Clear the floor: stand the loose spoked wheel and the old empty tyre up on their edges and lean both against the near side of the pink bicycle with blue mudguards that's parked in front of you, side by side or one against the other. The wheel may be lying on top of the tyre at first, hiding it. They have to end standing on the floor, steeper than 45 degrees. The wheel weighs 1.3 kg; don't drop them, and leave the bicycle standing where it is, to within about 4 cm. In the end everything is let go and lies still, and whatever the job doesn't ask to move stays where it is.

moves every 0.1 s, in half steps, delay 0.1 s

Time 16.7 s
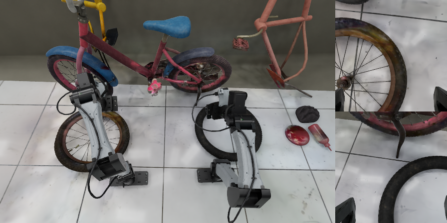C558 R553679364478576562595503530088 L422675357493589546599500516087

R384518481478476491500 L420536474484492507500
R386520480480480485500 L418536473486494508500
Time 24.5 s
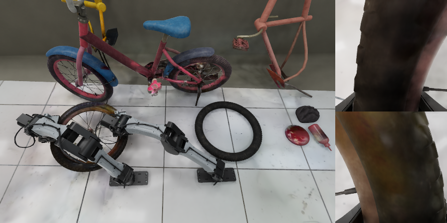C558 R436732360481592534596510526058 L351716337476593526595518524049

R500502494 L496506493
R500502494 L496506493
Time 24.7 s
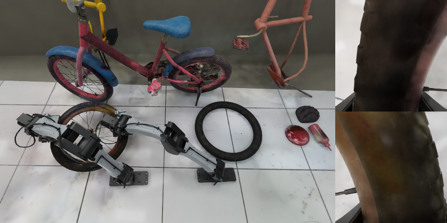C558 R436732360481592534596510526058 L351716337476593526596518524049

R500502494 L496506493
R500500494 L496506493
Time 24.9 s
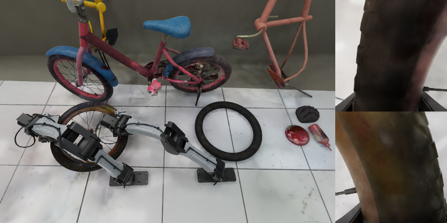C558 R436732360481592534596510526058 L351716337476593526595518524049

R500500497 L494504494
L494506494
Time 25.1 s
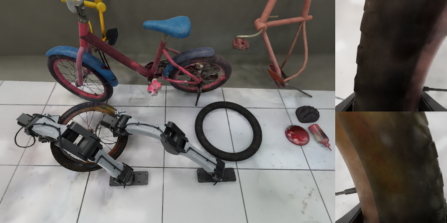C558 R436732360481592534596511526058 L351716337476594526595518524049

L494504494
L496504496
L496504496
L496504496
L496504496
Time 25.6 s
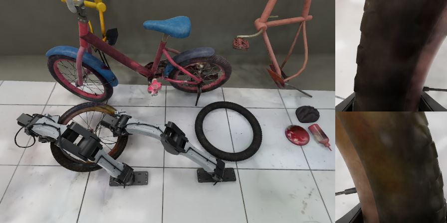C558 R436732360481592533596511527058 L351716336476594525595518524049

L496504499
L496504499
L496504499
L496504499
L497504500
L497504500
L497504500
L497504500
L497504500
R501482501504500501490 L500484503506500503490
R504464504510502504490 L503466509511500503490
R512442516523504506490 L511442517524504508490
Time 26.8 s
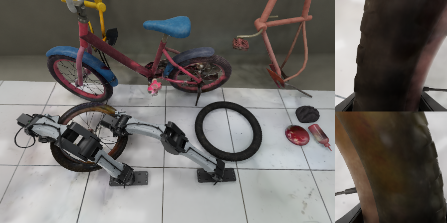C558 R436732360481592534596510527058 L351716336476594525595518524049

R519424523534508509490 L516416529538506513490
R525400537548512515490 L522388546556510518490
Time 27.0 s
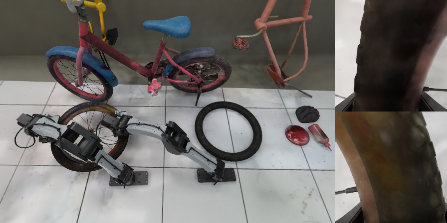C558 R437728361478589540596511527058 L352712336475592529595518525049

R533388549558514514490 L530382557568514518490
R538386560561516511490 L533388571572516514490
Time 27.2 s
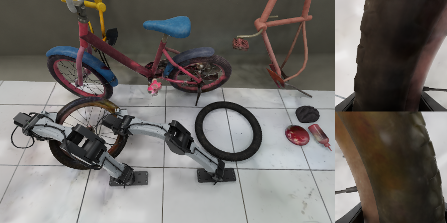C558 R438722363475583550595513527058 L354705339471587539595520526049

R540388567562516510490 L534400578573516510490
R540400570561514508490 L534410581571516507490
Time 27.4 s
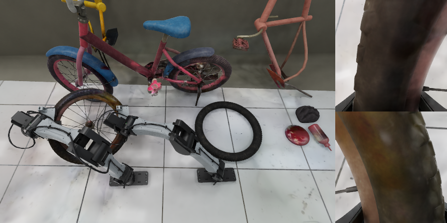C558 R440714368473572564596514526058 L355696343467577554594522526049

R541408571556514507490 L538418583568516504490
R541416566552514505490 L538424580562518504490
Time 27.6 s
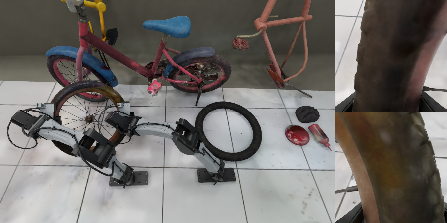C558 R442705374472555579596514524058 L357688350465562571594522526049

R541424560547514505490 L538428577559520504490
R536434549541514505490 L536436566552520502490
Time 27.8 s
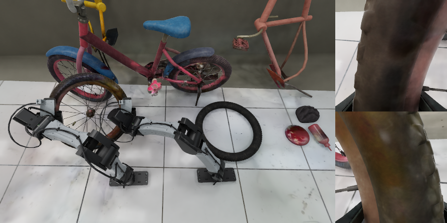C558 R444699379473544586596514523058 L359683356466551579594523526049

R530444543538512505490 L533446557547518502490
R523460541534510506490 L527460554541518502490
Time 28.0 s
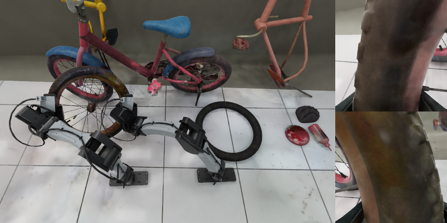C558 R446691383477528593597515520058 L361675363469534589594523524049

R519476546532508505490 L523474556537516501490
R506518552521504502490 L513520557524512499490
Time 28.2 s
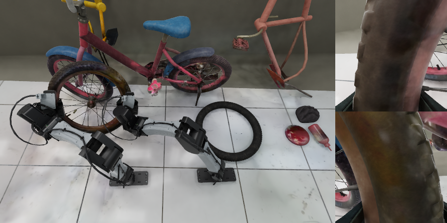C558 R448688385480519596597515517058 L362671367471524593594524523049

R492564561513498502490 L500562558513506496490
R479606553500494500490 L491606548497502494490
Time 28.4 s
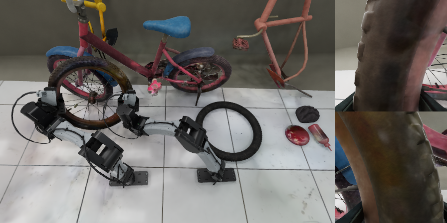C558 R450683388483509598597516515058 L363666373475509596594524523049

R474636545493492498490 L485638537486500491490
R475634535487492498490 L485636525479498490490
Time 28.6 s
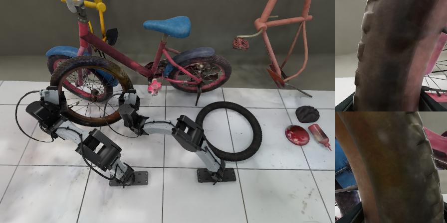C558 R450689391484510598598514514058 L362674376476510596595522522049

R478620529484492501490 L488612520477498494490
R484606527483494503490 L494592520477498497490
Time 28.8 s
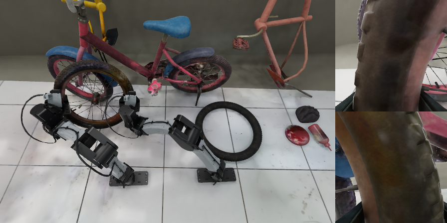C558 R449693392484511598598513515058 L362680377476514596596521521049

R484598527482494504490 L495584518476498495490
R483594525482496504490 L493578515475496497490
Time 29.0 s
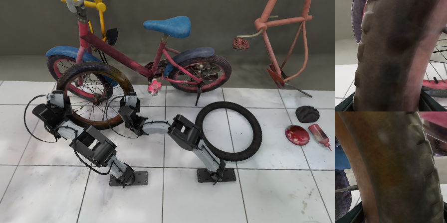C558 R450698393484516597598511514058 L362686379476519595596519520049

R480588525482496504490 L488572514475496497490
R480572522486496505490 L490552513480498500490
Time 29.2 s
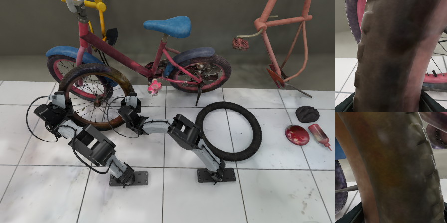C558 R449701394484520597598511514058 L362689379476523594596518520049

R481560521490498507490 L490540513484498501490
R483554519493498507490 L491534511489498503490
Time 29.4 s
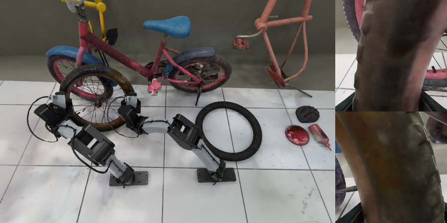C558 R449702394484522596598511514058 L362691379477525594597518519049

R484552518494498508490 L491532511489498503490
R484552518494498508490 L491532511489498503490
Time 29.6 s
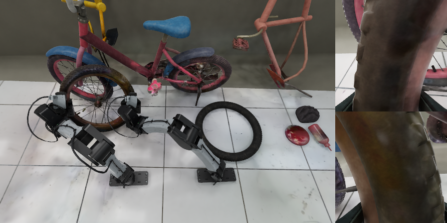C558 R449702394484522596598511514058 L362691379477525594597518519049

R484552518494498508490 L493532513489498503490
R486548517496498507490 L491532508489496503490
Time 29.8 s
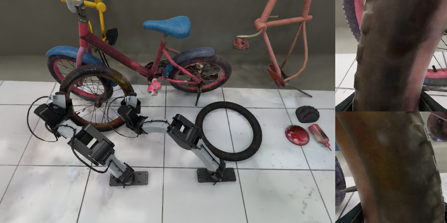C558 R449703395483522596598512514058 L361691379476525594596519519049

R491538511 L493532507490496501490
R497524506 L497524506493498498490
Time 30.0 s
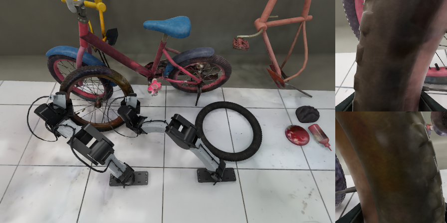C558 R447708396482524595598514515058 L360693380476528593596520519049

R500506500 L499510504
L499506501
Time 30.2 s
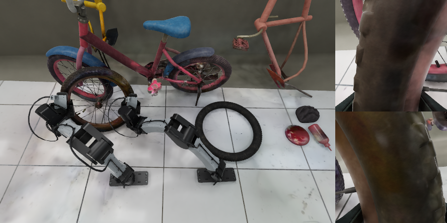C558 R447708396482524595598514515058 L361694380476528593596520519049

L499506501
L499506501
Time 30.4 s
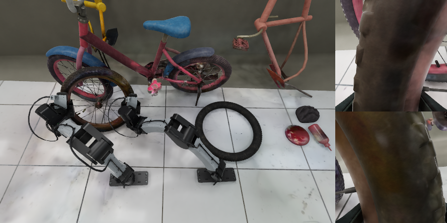C558 R447708396482524595598515515058 L361694380476528593596520519049

L499506501
L499506501
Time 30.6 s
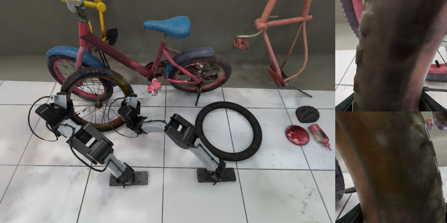C558 R447708397482524595598515515058 L360694380476528593596520519049

L499506501
L499506501
L499506501
L499506501
L499506501
R503500500500500500530 L499504501500498500538
R501500499500500500530 L500502500500500500538
